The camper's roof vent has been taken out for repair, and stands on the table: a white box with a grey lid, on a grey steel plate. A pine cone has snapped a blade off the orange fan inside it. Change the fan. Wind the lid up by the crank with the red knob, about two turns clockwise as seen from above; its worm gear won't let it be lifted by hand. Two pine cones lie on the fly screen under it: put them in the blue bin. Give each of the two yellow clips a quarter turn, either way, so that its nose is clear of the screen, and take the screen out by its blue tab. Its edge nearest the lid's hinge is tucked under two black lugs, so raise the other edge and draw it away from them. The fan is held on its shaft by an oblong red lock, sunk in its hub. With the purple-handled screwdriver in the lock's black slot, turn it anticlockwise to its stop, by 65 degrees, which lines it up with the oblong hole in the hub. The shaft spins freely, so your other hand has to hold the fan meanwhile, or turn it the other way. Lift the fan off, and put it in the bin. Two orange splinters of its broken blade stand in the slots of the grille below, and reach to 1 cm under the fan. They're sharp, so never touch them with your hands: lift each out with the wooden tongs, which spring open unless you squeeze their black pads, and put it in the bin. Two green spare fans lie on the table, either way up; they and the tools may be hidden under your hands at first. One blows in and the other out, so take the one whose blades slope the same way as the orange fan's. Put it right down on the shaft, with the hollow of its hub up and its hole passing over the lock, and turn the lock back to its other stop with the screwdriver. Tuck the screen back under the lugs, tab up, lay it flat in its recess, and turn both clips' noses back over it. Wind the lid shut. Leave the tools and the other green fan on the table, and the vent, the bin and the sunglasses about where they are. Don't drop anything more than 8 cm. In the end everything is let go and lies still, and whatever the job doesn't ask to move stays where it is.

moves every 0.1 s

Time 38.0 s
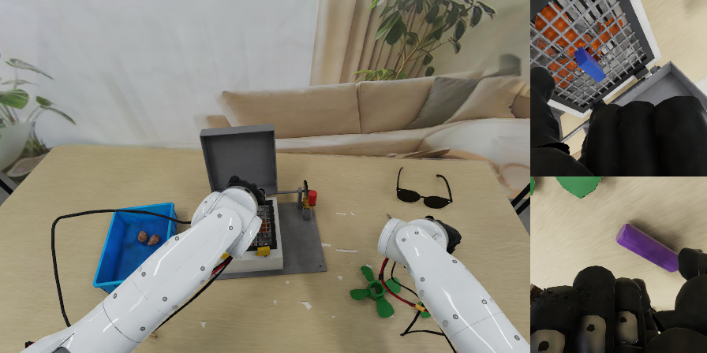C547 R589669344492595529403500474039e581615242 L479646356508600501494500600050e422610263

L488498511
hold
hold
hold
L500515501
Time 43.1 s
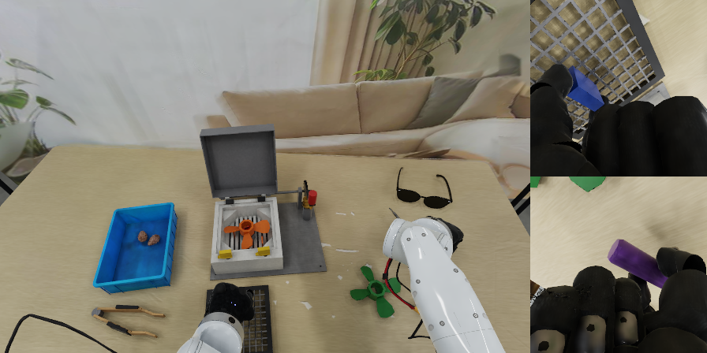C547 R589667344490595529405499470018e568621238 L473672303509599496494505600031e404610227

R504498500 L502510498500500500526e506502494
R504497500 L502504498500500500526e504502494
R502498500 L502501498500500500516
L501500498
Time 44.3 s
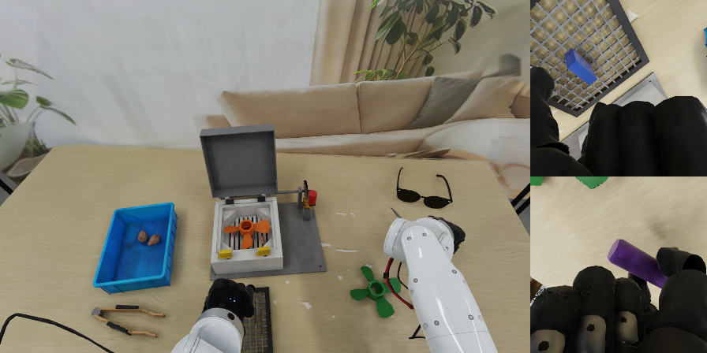C547 R590666344491595529404500470018e564622237 L474663301509600495494506600051e404610226

L500491503
L499499501
L499499502
L499499502
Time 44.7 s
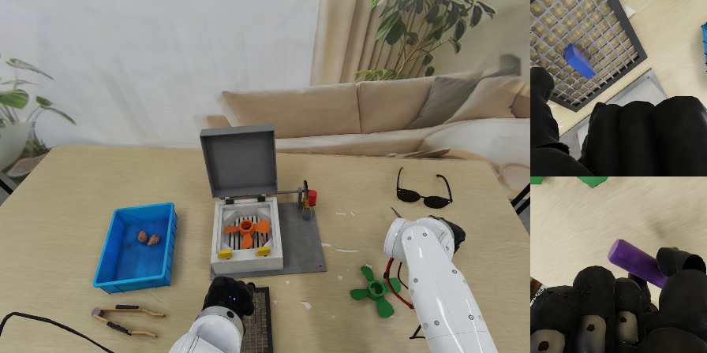C547 R590666344491595529404500470018e564622237 L474661302509599496494505600051e404610227

hold
hold
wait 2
R482481502500485501490 L497483521492503491506
R464461504500470501490 L494466542484506481506
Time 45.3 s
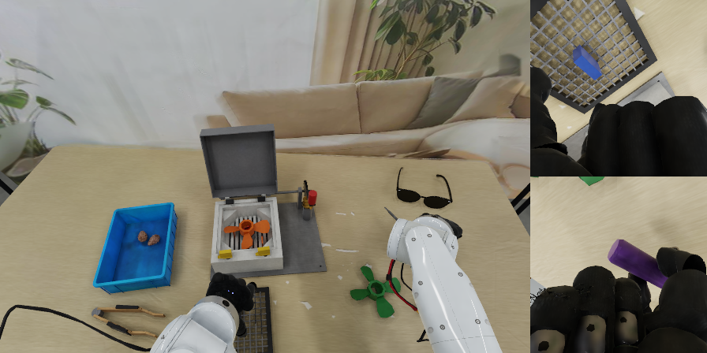C547 R585662345486595526410499457018e566621235 L474659304518597483499518598054e402609231

R459449505502465500490 L485449566486506478509
R477469502501480500490 L487466547493503487507
R477469502501481500490 L484468549491502487500
R464461502500471501490 L486481542483506481508
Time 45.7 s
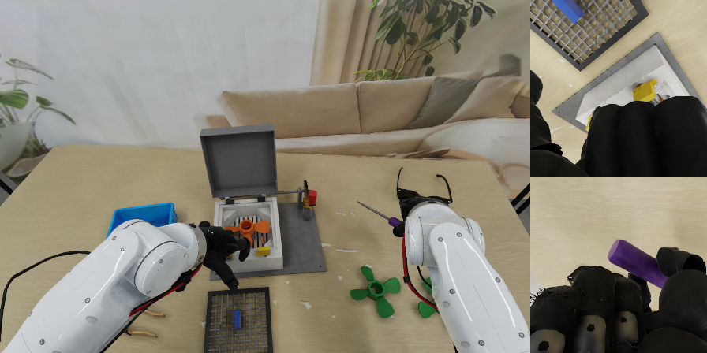C547 R574650346477595521428498430018e574619232 L473647319536586464513534593061e399607243

R459448505502465500490 L474485556485504481508
R462449506502466500490 L468515542484503483514
R464450507502468500490 L464534535485503484512
R467456507503471499490 L476528518490501492506
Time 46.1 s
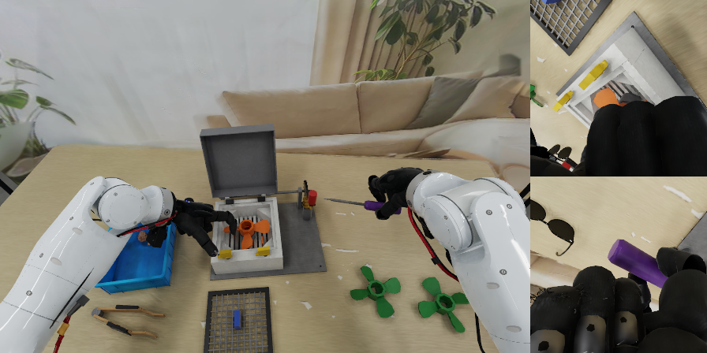C547 R554628347467594506476498403018e583614239 L461650337552563442532548582078e402604258

R468461507505472498490 L491511508497498499500
R467469506506472496490 L503500501
R468474506508473496490 L502500500
R466479505511472495490 L502501499
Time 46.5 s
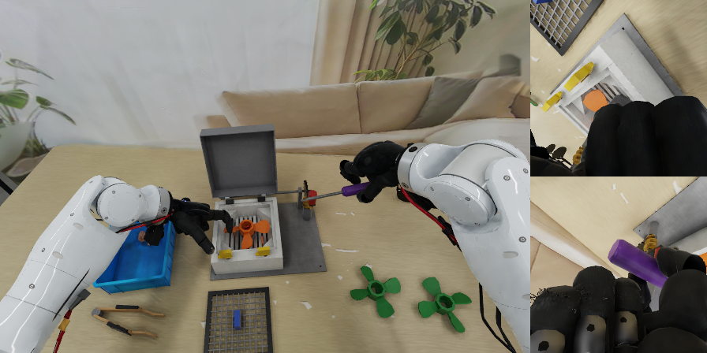C547 R540616349470595503518509402018e587610248 L459651338553562442531549582079e403603259

R466484505513472495490 L502501499
R465490505516472494490 L502501499
R466494505518473493490
R465500503520472493490e510488509
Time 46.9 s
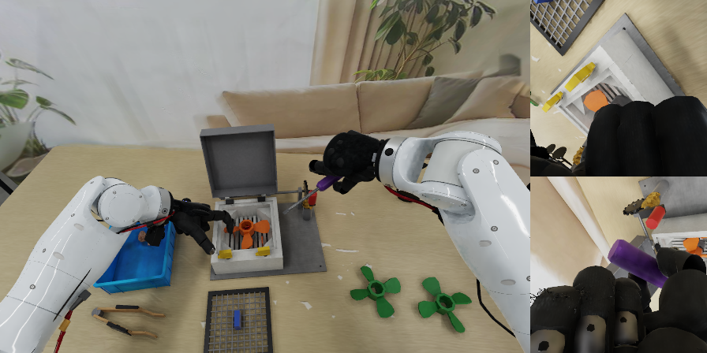C547 R525611352476595517557529423018e588607253 L460651338553562442531549581079e403603259

R464503503522472493490e514484510
R467511502524473491490
R465514502526472492490
R467516501525473493490
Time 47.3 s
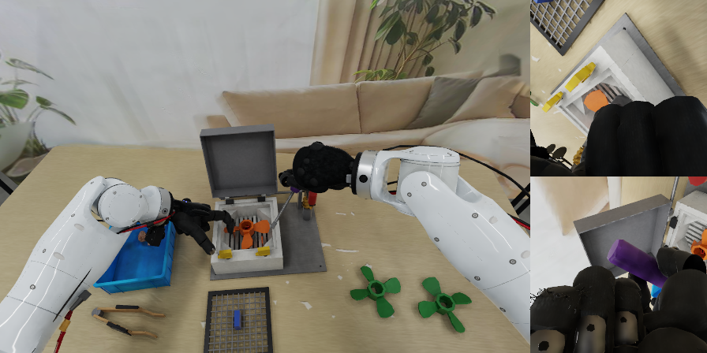C547 R510614353474587543584542466018e591602257 L460651338553562442531549581079e403603259

R470517502525476493490
R471517503525477493490
R470516503525476493490
R469515504525476493490
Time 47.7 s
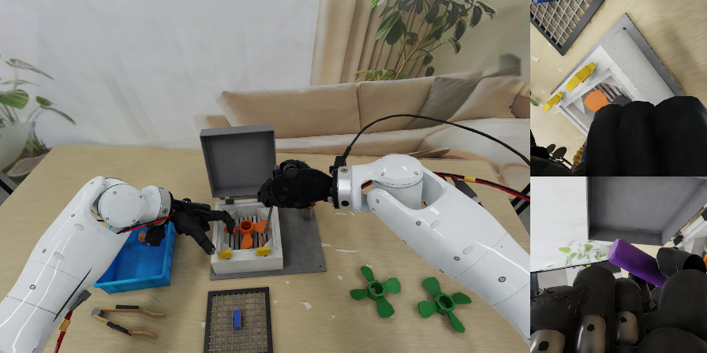C547 R500619354465572561592538508018e590599263 L460651338553562442531549581079e403603259

R470515505525477494490
R470514505525477494490
R470514505525477494490
R470513506526477494490
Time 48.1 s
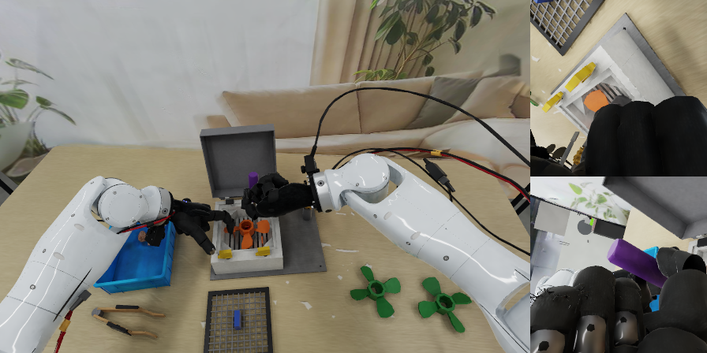C547 R485626356445547569582514555018e580597275 L460651338553562442531549581079e403603259

R470514506526477494490
R483508505514487496490
R495502504503497498490
R501500503
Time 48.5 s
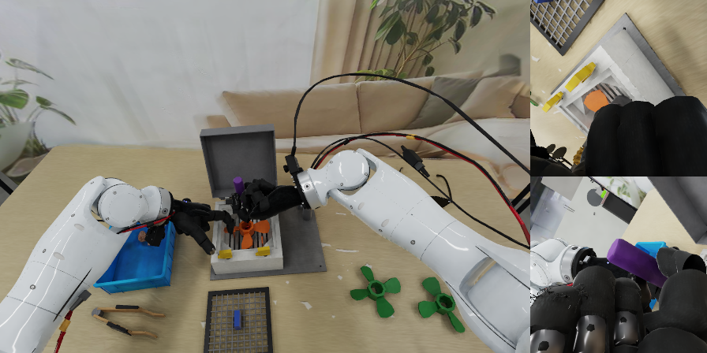C547 R479628357436538567572500569018e573595281 L460651338553562442531549581079e403603259

hold
hold
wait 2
R499502499499500501490 L500508500
R498505499 L501517499
